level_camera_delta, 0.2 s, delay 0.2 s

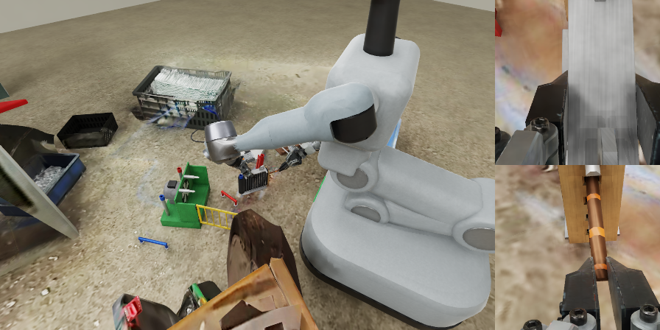R 169 1006 958, -76 57 -30, -37 0 93, 8. L 25 982 900, 53 82 22, 37 0 -93, 29. Camera 1090, 0 71 70, 100 0 0

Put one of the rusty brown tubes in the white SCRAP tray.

R527501510500500499492 L498501499500500500471
